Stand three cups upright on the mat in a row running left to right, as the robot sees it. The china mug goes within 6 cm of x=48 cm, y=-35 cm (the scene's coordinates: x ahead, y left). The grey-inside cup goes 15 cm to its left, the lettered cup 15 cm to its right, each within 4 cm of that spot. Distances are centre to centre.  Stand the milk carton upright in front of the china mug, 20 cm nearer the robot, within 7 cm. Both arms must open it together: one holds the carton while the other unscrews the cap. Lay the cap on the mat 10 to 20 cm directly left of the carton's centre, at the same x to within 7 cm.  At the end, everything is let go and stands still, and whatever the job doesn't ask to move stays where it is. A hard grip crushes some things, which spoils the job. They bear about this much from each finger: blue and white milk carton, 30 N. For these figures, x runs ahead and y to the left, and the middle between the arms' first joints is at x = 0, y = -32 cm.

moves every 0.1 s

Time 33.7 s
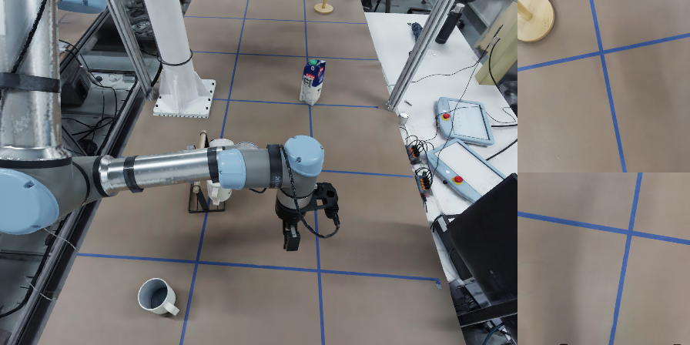C555 R520678325496600493510493401088 L533661717503600504476504403088

R489501497500502501460 L500503490499501499500
R479502494501504502460 L501505479498501497500
R455503488501508504460 L502510457497503494500
R436504483502511506490 L502514437495504491500
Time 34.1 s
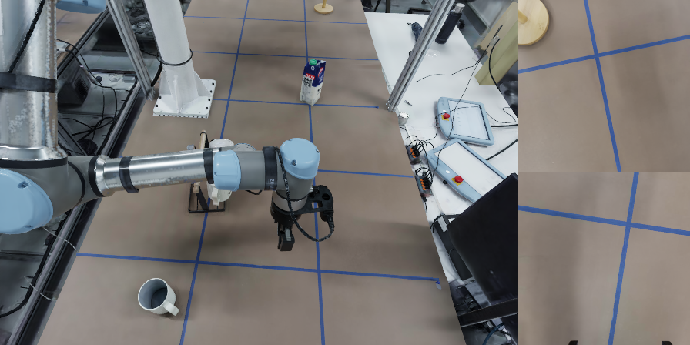C555 R515679324494600493507494400066 L534662713506600502475504403088

R417505478503515508463 L503519418494505489500
R403505475503517509477 L503522405493506487500
R395506473503519510488 L503524396492507486500
R391506472503520510488 L502524392491507485500
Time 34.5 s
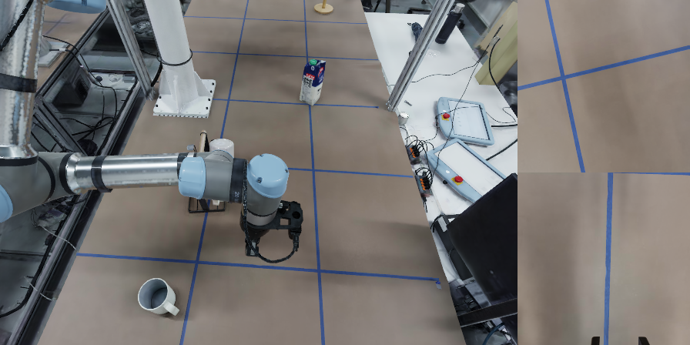C555 R494681317486599497494496400036 L535667692516599497470502404088

R389506471503520511500 L502524389491507485500
R388506471503520511500 L502524388491507485500
R387507471504520511500 L502524387491507485500
R387507472504520510500 L502525387490508485500
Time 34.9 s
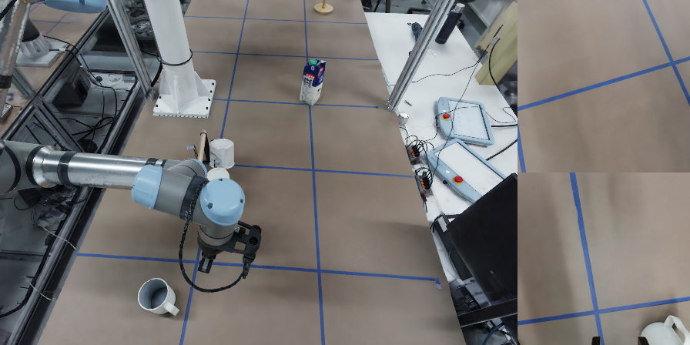C555 R467682310477597502478497402036 L536674666527596490465500406088

R392507474504519510500 L502525387490508484500
R397506475503518509500 L503524386490508484500
R415505480503515508500 L503524386490507484500
R431504484502512506500 L503523386490507485500
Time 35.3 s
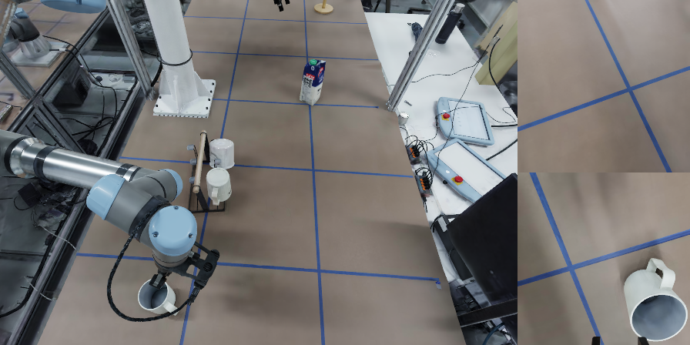C555 R443684304470595509464497407036 L537680639539590481459498409088

R454503489501508504500 L502523386490507485500
R471502493501505503500 L502524386491507485500
R485501496501503502500 L502525387491507485500
R492500498 L502525387491507485500
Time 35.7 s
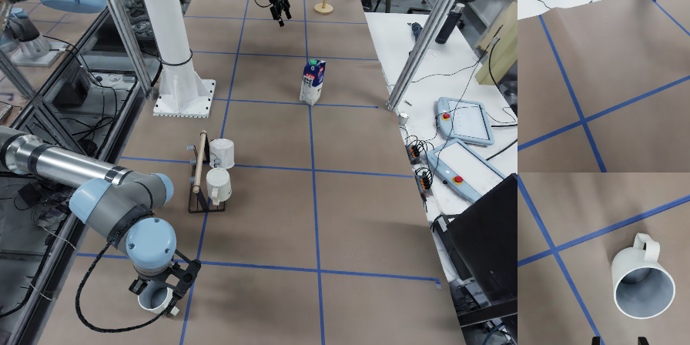C555 R434684302468594511459497409036 L539686612548583472453497412088

R496500499 L502525387491507485500
L502525387491507484500
L502525387491507484500
L502524388491507484500
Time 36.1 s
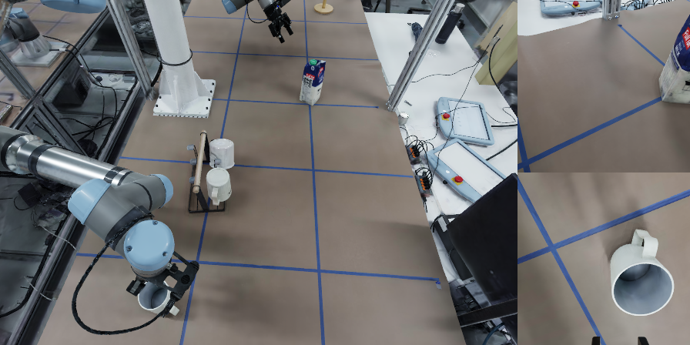C555 R433684301467594512458497409036 L540692585556574463447498415088

L502524388491507485500
L502524388491507485500
L502523393492507486500
L502522398492507486500
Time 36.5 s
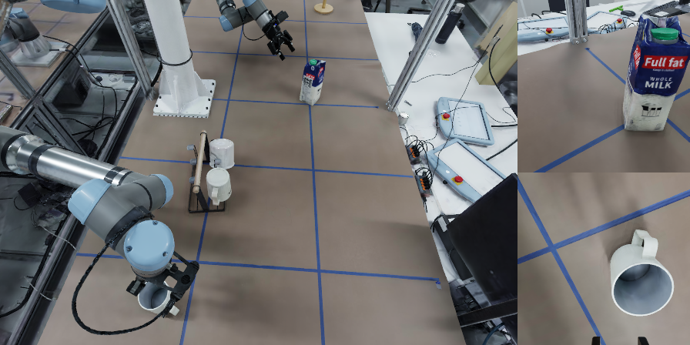C555 R433684301467594512458497409036 L541698559562563454442499419088

L502518416494505489500
L501514433495504491500
L501509455496503494500
L500505473498502496500
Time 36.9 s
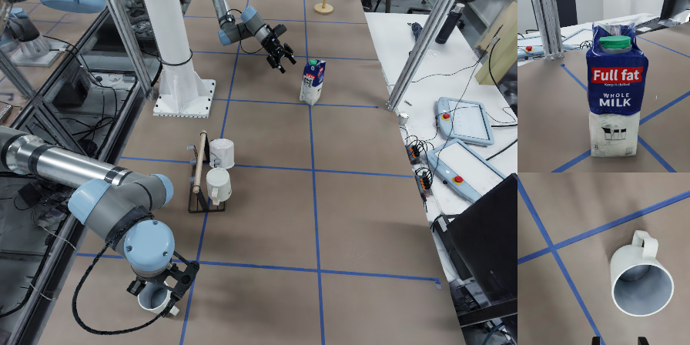C555 R433684301467594512458497409036 L541702542565556449439500421088

L500502485
L500501493
L500500496
L500500498
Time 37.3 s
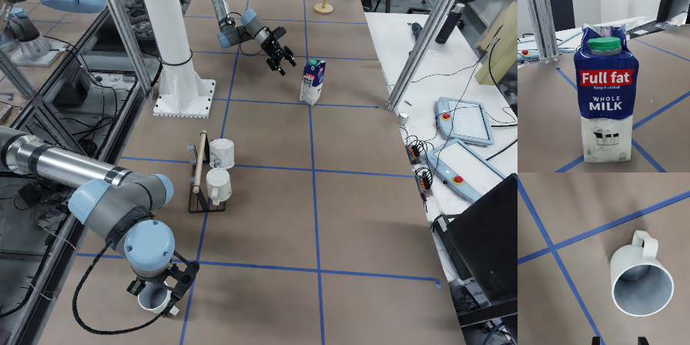C555 R433684301467594512458497409036 L541703539566555449438500421088

hold
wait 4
R501510500 L508501496499501499500
R501520499 L516501491
R501539498 L530503482497503497500
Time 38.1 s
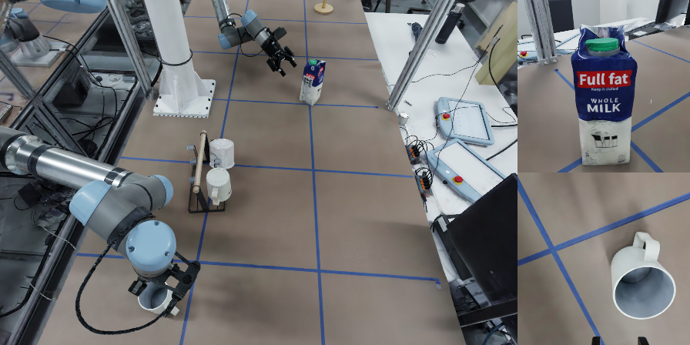C555 R434686301468594512459497409036 L542703538566554448438500422088

R500553497499501500500 L543504475496504496500
R500559498 L549505469495504495500
R499561498 L553505466495503495500
R498554499 L549505467496502496500
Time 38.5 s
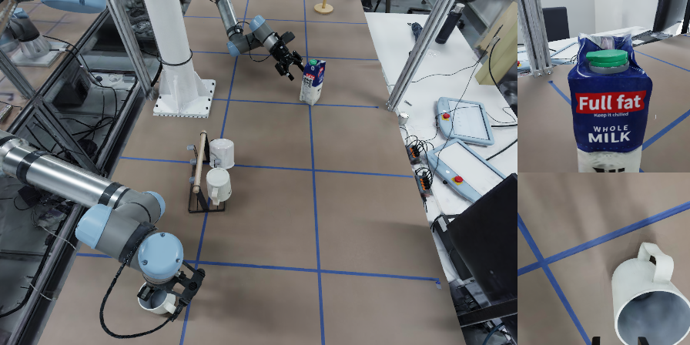C555 R435699301468594511458497409036 L553705531566550444435500424088

R498546500 L544504470497501496500
R498538500 L537503474497500497500
R498532500 L532502478498500497500
R498522500500500500464 L522501485
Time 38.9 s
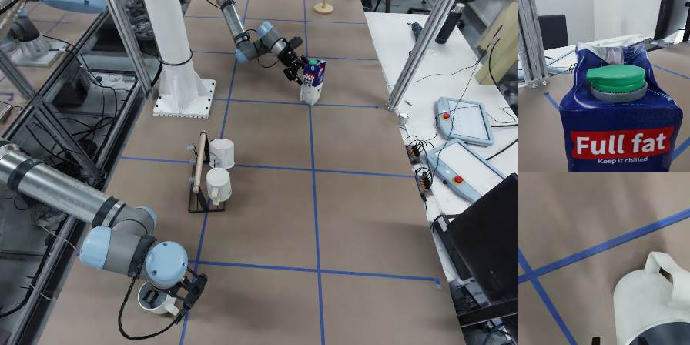C555 R434709301468594511458496409036 L562706525567547442435500424088

R499514500500500500464 L515500490
R500507500500500500464 L509500495499500499489
R500503500 L505500498499500499489
R500500500500500500478 L503500499500500500489
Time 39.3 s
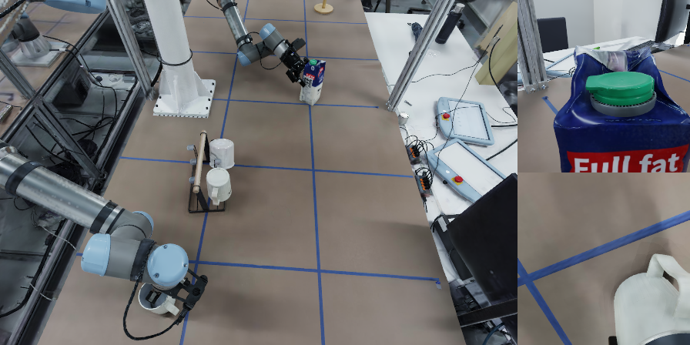C555 R434711301468594511458496409007 L565706523568546442435500424085

R500499500500500500492 L502499500
R500491500500500500494 L502491500500500500495
R500483500500500500494 L501483500
R501469500500500499494 L500476500
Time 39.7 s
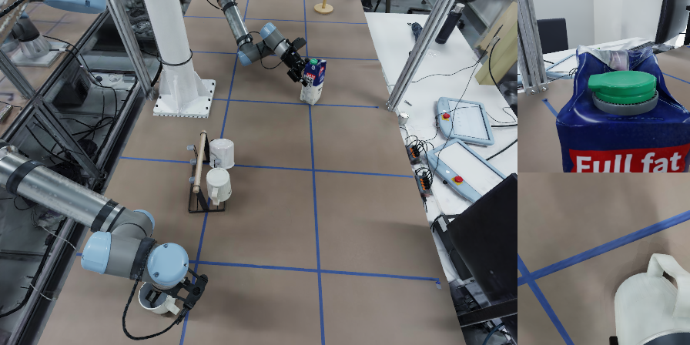C555 R434710301468594511458496409006 L565704522568545442435500424077

R500458499 L500474501
R499457499 L499479502
R498460499 L499486502
R498471500 L499492502
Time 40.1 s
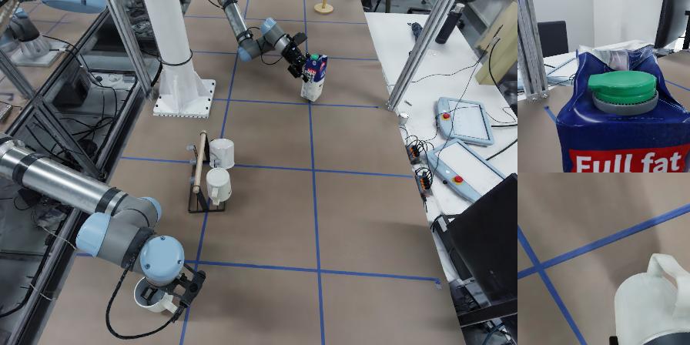C555 R435701301468594511458497409006 L565699522568545442435500424077

R498481500 L499496502
R499490500 L499498501
R500495500 L499500501
R500497500 L500500501
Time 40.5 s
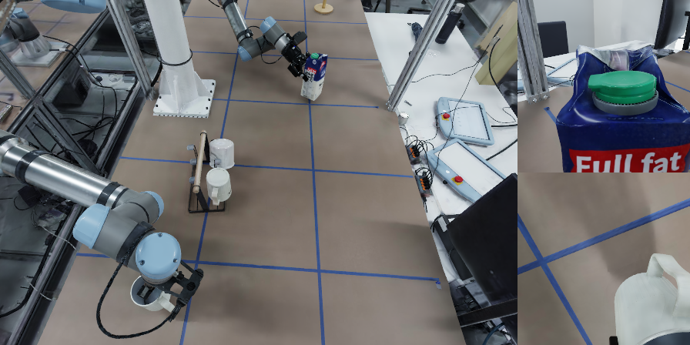C555 R434697301468594511458497409006 L565698523568545442435500424077

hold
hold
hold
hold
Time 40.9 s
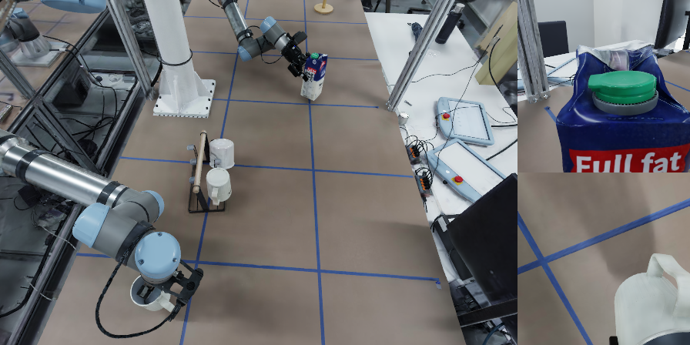C555 R434697301468594511458497409006 L565698523568546442435500424077

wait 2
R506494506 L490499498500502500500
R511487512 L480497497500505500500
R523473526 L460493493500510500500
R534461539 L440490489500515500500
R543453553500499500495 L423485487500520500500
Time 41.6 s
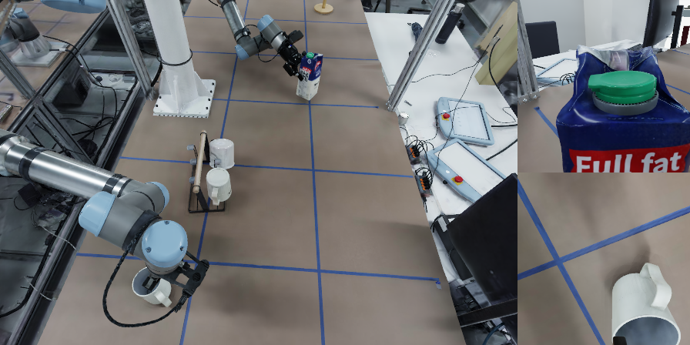C555 R439691306468594511458497409000 L558697522564546438430500429077

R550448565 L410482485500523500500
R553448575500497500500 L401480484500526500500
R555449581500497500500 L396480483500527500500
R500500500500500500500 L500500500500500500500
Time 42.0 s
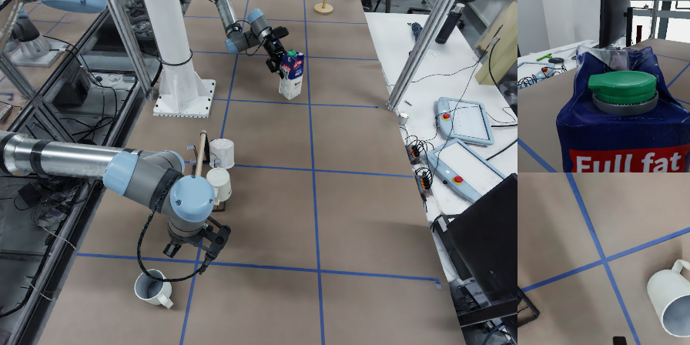C555 R451679322468594511460497409000 L536693518550546427417500444077

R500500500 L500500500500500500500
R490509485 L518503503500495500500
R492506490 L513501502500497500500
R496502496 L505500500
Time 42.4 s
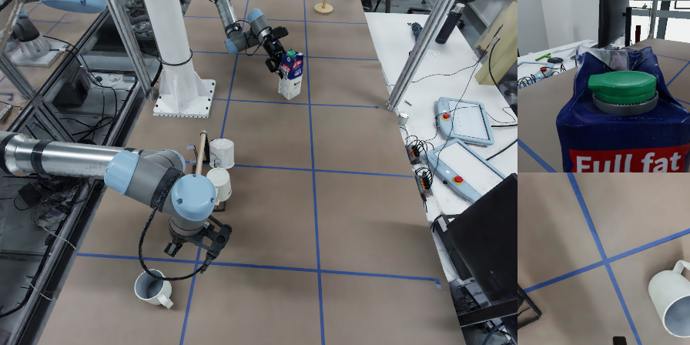C555 R450680320469594511459497409000 L538693518551546428418500442077

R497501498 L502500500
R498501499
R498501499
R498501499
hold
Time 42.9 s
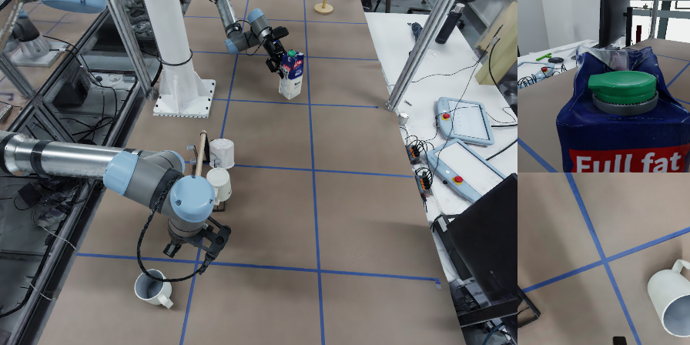C555 R450680320468594511459497409000 L539693518551546428419500442077

hold
hold
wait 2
R494501496500499500536 L490499498500502500500
R487503492500499500536 L481499497500505500500
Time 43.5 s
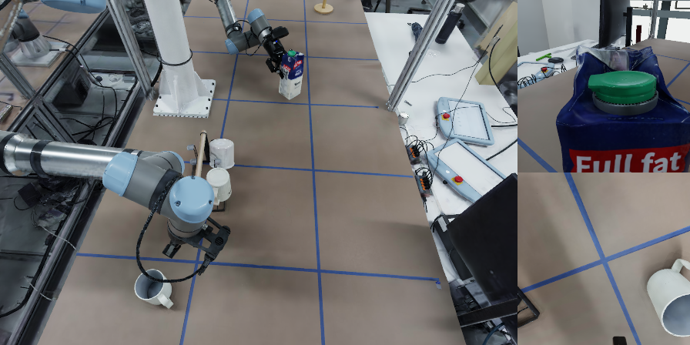C555 R449680320468594511459497409000 L538693518551546427418500442077

R473507483500500500536 L460497493500510500500
R460510475500500500536 L441495491500515500500
R452512469500501500522 L422493488500520500500
R447513466501501501508 L408493486500523500500
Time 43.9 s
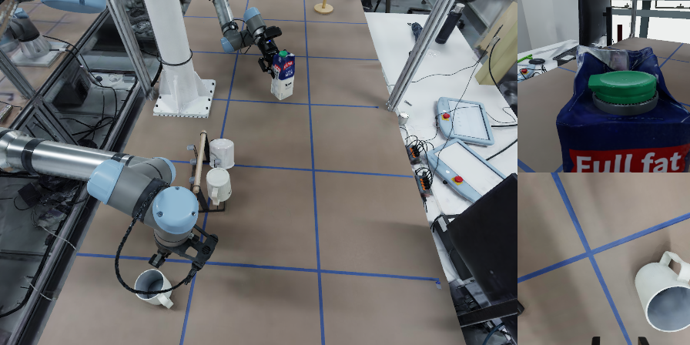C555 R441682314468594511459497409036 L526692516543546423413500451077

R453511470 L400498485499526500500
R460509475 L395503484499527499500
R473506484 L403514486499526499500
R483504490 L412525487499524499500
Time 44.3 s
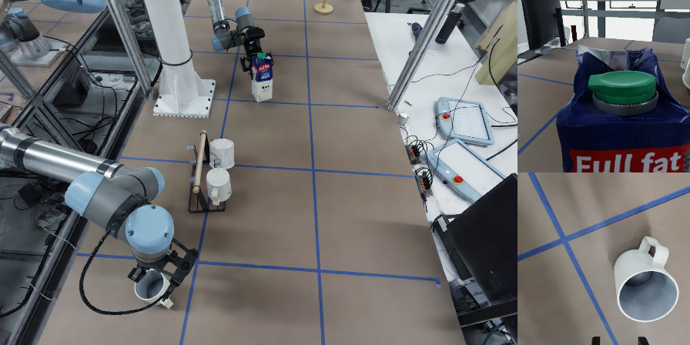C555 R432685308468594512458497409036 L506693512528546416405500469077

R491502495 L433530491500519500500
R496501497 L451534494500515500500
R498500499 L469532496500510500500
L481529497500506500500
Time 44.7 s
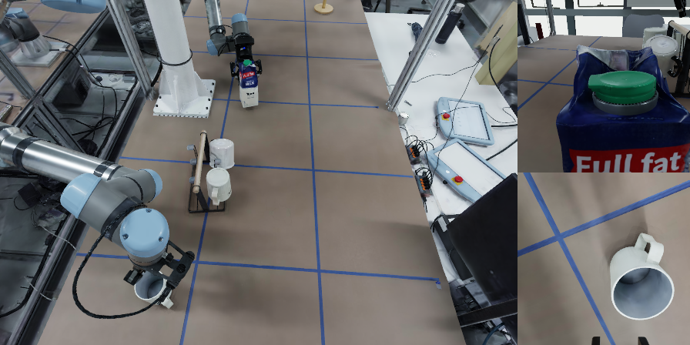C555 R430685307468594512458497409036 L490701510514546412401500484077

L489521499500503500500
L494514499
L496508500
L497504500
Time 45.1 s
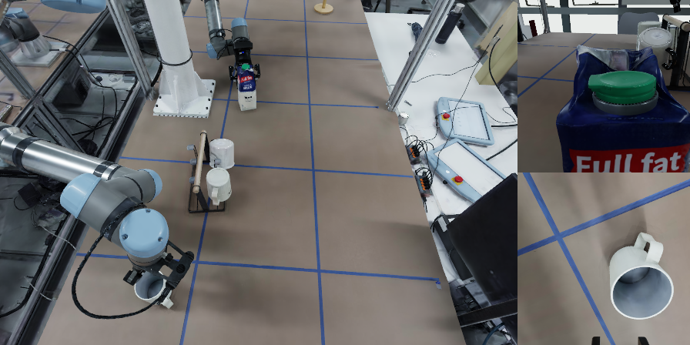C555 R430685307468594512458497409036 L488705510513546412401500486077

L498502500
hold
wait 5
R501511500
R501522500
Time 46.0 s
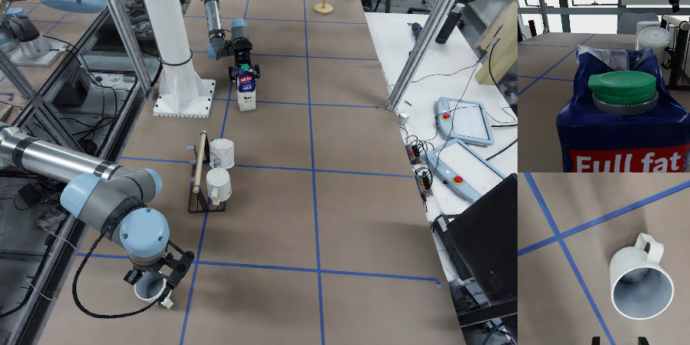C555 R430686307468594512458497409036 L488705510512546412401500486077

R501539499
R500553499500501500500
R499556499
R498556500
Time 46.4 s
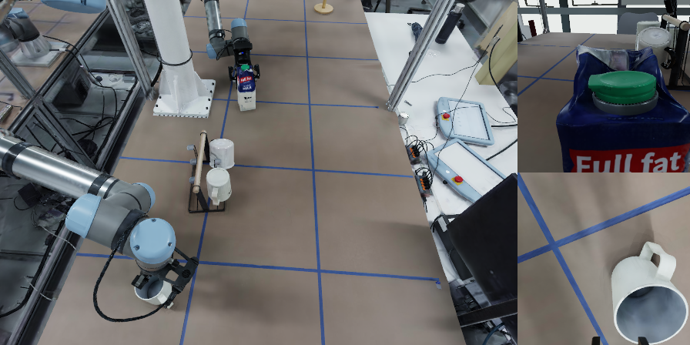C555 R431696307468594512458497409036 L488705510512546412401500486077

R498550500
R497544500
R497537500
R498532500
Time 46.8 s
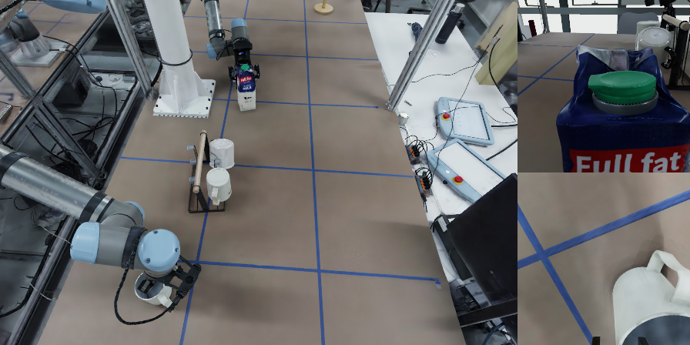C555 R430707307468594512457497410036 L488705510512546412401500486077

R500522501500500500464
R500514501500500500464
R500507500500500500464
R501503500
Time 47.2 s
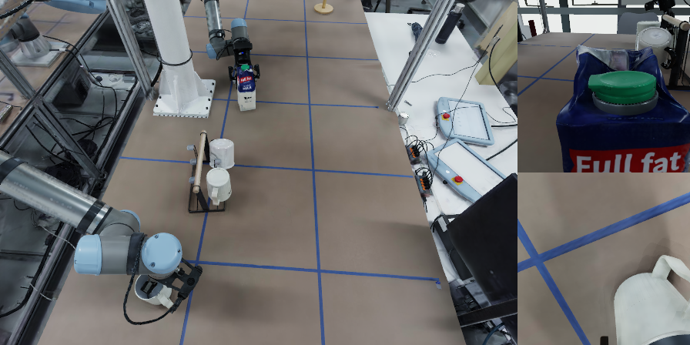C555 R430711307468594512457497410015 L488705510513546412401500486077

R501501500500500500478
R501500500500500500492
R501491500500500500493
R500482500500500500493
